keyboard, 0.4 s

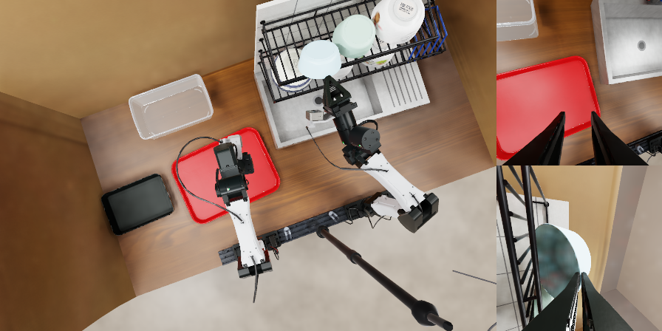R 215 813 274, -45 -40 80, 12 -91 -39, 5. L -31 1043 80, 13 90 42, 97 -20 14, 31. Camera 1306, -1 100 5, 100 1 0

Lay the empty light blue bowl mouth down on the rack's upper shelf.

R> r1 x2
